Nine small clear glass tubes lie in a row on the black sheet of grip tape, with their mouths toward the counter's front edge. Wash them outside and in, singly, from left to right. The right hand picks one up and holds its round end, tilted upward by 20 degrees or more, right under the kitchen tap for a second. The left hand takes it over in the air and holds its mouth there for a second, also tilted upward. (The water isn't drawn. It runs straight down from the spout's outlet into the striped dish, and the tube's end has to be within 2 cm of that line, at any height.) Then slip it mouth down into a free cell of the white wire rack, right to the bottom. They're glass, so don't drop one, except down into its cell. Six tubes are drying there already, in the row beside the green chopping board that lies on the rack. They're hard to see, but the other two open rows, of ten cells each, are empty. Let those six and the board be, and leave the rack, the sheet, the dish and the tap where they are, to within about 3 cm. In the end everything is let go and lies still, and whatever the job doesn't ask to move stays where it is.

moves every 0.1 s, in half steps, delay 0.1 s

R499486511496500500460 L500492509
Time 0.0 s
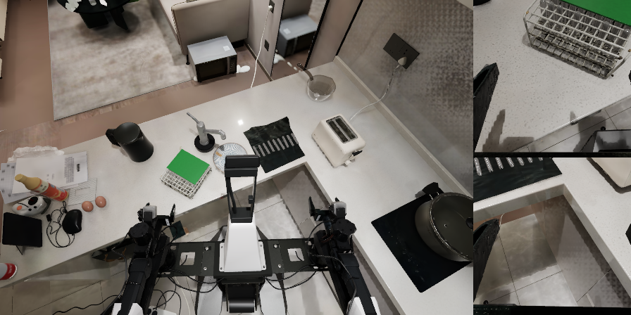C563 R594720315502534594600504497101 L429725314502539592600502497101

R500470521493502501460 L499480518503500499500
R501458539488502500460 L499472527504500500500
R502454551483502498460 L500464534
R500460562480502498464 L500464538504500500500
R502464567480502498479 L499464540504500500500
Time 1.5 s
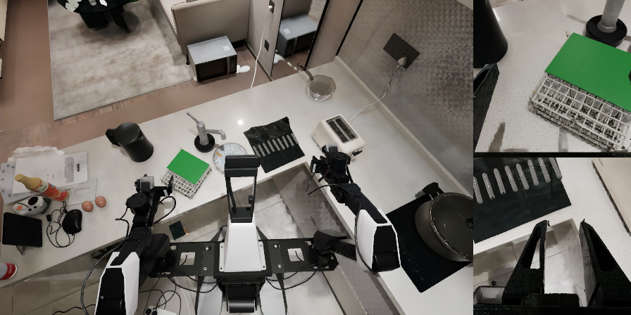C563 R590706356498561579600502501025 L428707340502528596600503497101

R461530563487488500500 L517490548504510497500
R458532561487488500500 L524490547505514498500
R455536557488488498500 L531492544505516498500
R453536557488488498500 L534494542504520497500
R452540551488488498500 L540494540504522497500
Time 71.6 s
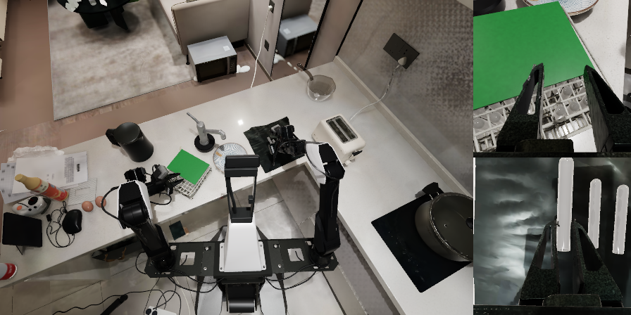C563 R553749395474581553591502542010 L447728346574541554562490422030

R430462482515470515491 L552486530485482481500
R426472480513468514491 L553492531484482480500
R427476483513468514491 L554496534482482479500
R425480482514468517491 L555500532480482478500
R426486480514468517491 L554500534480482478500
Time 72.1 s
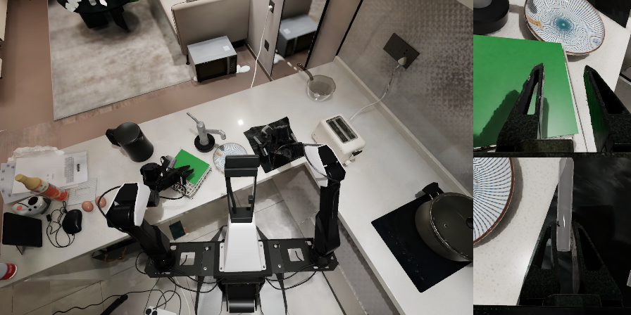C563 R536741391450570552575505565010 L458726356568538563573466441030

R426494478511468513491 L553500536480482478500
R425496479511468513491 L554502539480482478500
R426496480511470513491 L556502540480482478500
R433496484511472513491 L554502539480480478500
R441496486510476510491 L554502539480480478500
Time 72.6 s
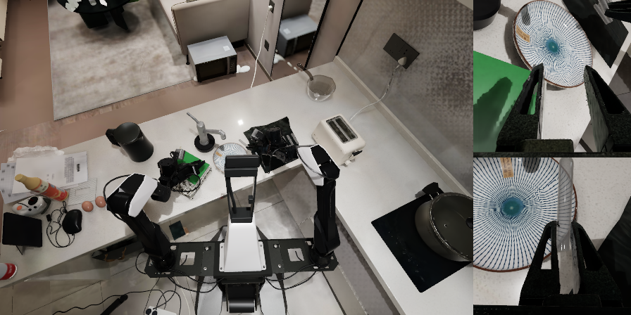C563 R519739386429557542554505584010 L469727365562538569574442466030

R449496488507480508491 L554502539482482479500
R458496489505482507491 L552502538481482481500
R464498492505486507491 L549502536483482481500
R470500493504488505491 L544502528485486485500
R474498493504490505491 L537504525487488486500
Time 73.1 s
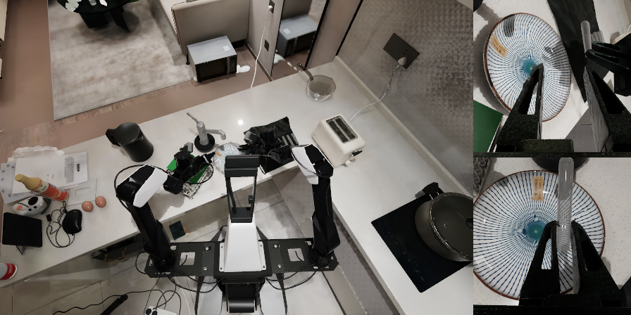C563 R509738384420549534540503591010 L480727375556539573566425490030

R479498493503492504491 L530502521489490487500
R481498494503492504491 L526502519490490490500
R480496496503492504491 L521502516492492493500
R481496494503492504491 L518502512494494494500
R479498493503492504491 L515502510494494494500
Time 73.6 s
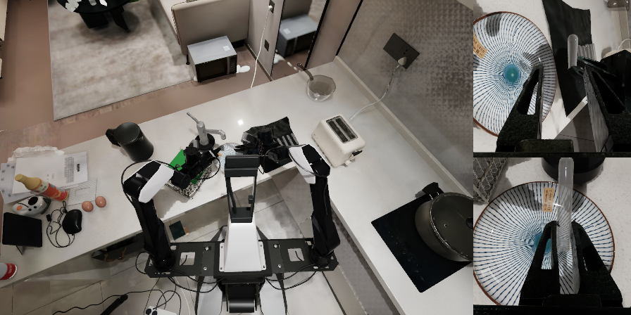C563 R505737383416546530534501594010 L486727379552541575559419503030

R481498494503492504491 L515502510494496494500
R487500495 L512502511496496495500
R493500496 L512502511496494495500
R495498497 L513504509494494494500
R495498497 L513502509494496494500
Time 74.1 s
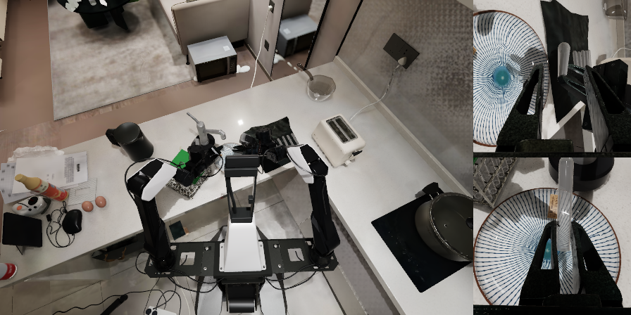C563 R503737383414544527531501595010 L489728382551541576554417509030

R496498498 L508502507
R496498498 L504500502
R496496498 L502502501
R496496498
R496498498
R496498498
R496496498
R496498498
R496498498
R496496498
R496496498
R496498498
R496498498
R496498498 L505506507
R496498498 L508510514
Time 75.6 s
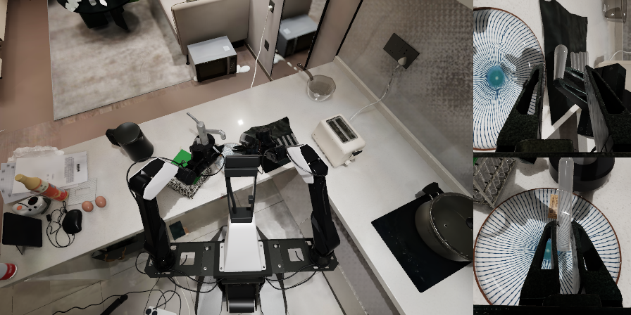C563 R503738382414544527531501595010 L491728383550542575553416512030

R496498498 L510512515
R496496498 L508510514
R496498498 L507506513
L507506513
L505506512
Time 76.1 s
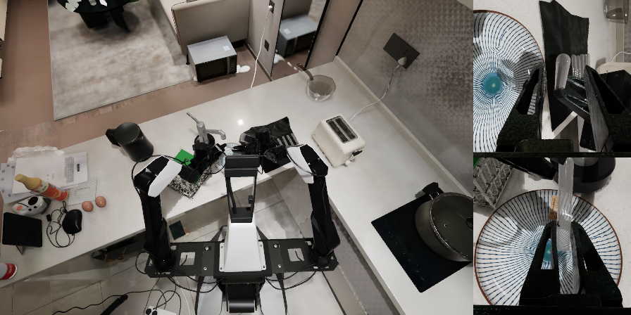C563 R502737382414544527530501595010 L493730386550542575553416512030

L505508512
L505508512
L505508512
L502504508
L500502504
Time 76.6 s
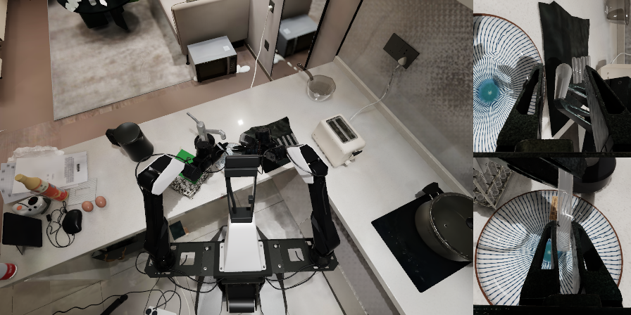C563 R502737382414544527530501595010 L495732388550542575553416512030

hold
hold
L497500501500500500470
L497500501500500500470
L497500501500500500484
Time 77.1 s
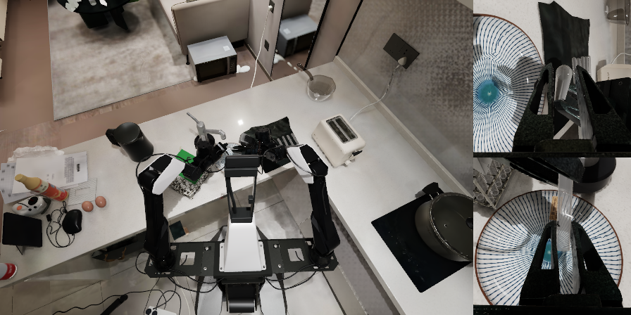C563 R502737382414544527530501595010 L495732388550542575553416512014

L497500501500500500491
L497500501502500501491
L499500502500500500491
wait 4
R500500500500500500514
R500500500500500500513
R500500500500500500510
hold
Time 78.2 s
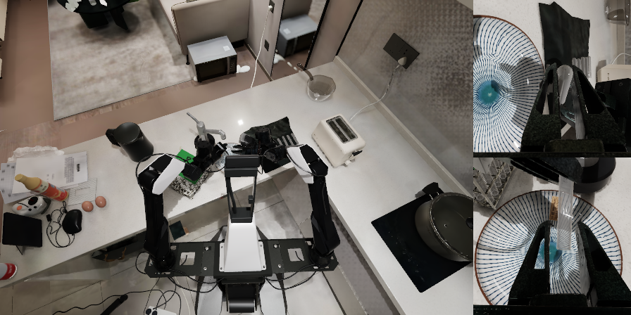C563 R502737382414544527530501595019 L495732389550542575553416512010

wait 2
R515492497
R530486491
R550476491499504497500 L484494491492496498491
R567470498498510495500 L467490485484492496491
R575472509497518494500 L453476481479488493491
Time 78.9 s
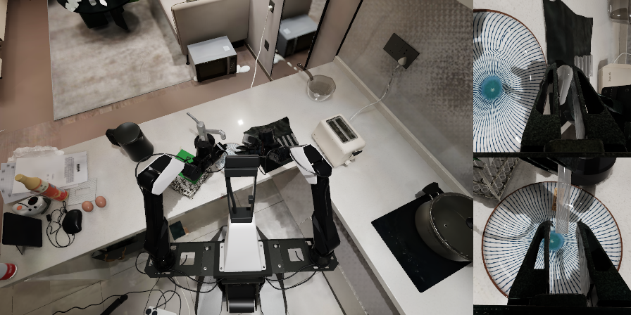C563 R508736380415545527531502595020 L494733388550545574552416517010

R577480517494524490500 L447470480477486492491
R577490522491528488500 L446472477477486492491
R576494523489530487500 L447474476477488492491
R575496525489530487500 L468480487471474470491
R575498525489530487500 L487484500466456450491
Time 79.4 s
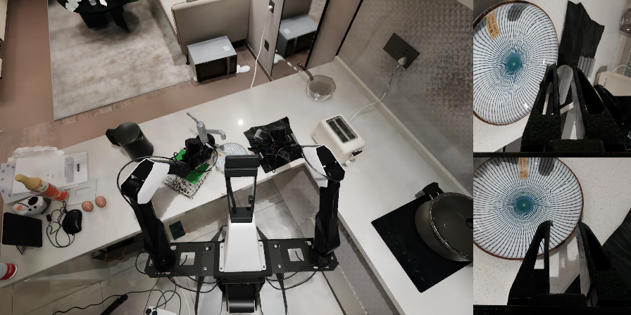C563 R524735384427556539550505586020 L482729382546558568539419543010

R574498527490532485500 L497494501464452444491
R573498529490532485500 L500496500463454446491
R572498530490532485500 L500498500463454446491
R572500530490532485500 L500496500464452444491
R571504529489532487500 L500498500464452444491
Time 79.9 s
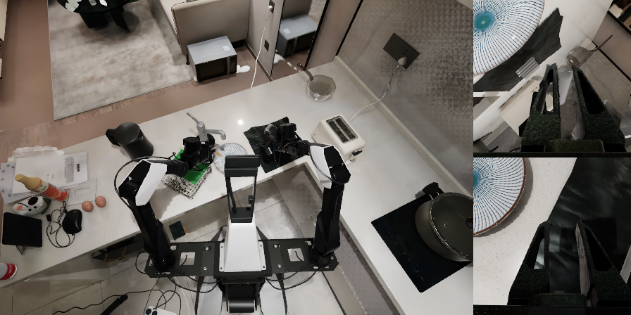C563 R541737391447569549572506569020 L481728382546558568473436572010

R571504529489532487500 L501498498463454446491
R565508527489528487500 L500496500480474471491
R557514524491526488500 L500496500497494494491
R547520519490522490500
R540520515491518491500
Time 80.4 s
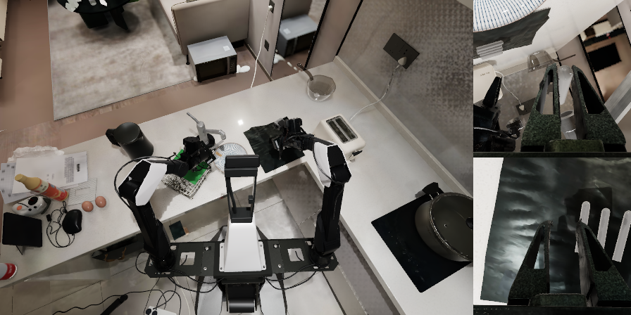C563 R556738397468578553587503549020 L481728382545558568440464571010

R533520511495514493500
R526520510496510495500
R518522505495506497500
R514522503496504498500
R509522500
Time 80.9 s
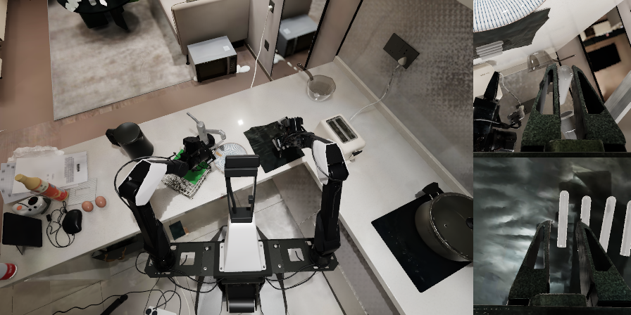C563 R561742399475582552591501542020 L481728382545558568440463571010

R506520501
R504520500
R504518500
R507518499
R507518499
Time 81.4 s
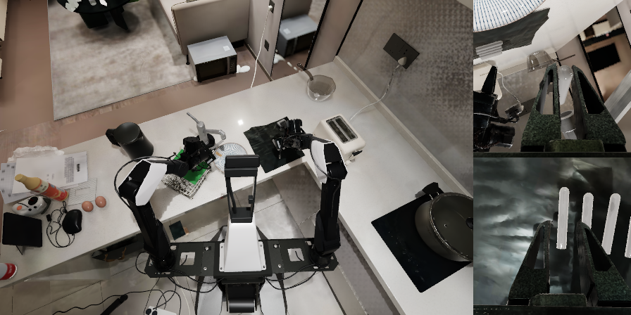C563 R561746399476582552591501542020 L481727382545558568440463571010

R507514499 L500500500521528532491
R504508500 L500500500542554564491
R504502500 L501500498549562572491
R504502502 L501502498548562574491
R504502502 L501500498548562572491
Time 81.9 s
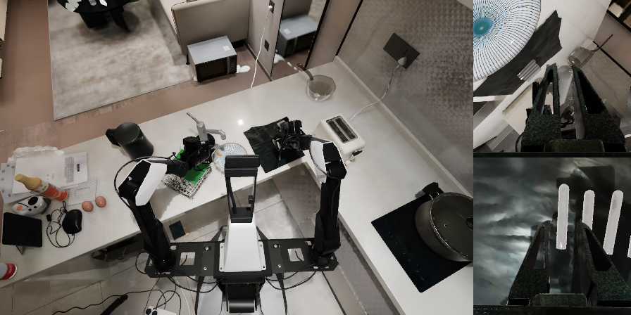C563 R562748399476582552591501541020 L481727383545557569493426567010

R504502502 L502502496547562573491
R504502500 L501502498547562573491
R504500500 L501502498547562573491
R504500500 L501502498548562574491
L498502499548562574491
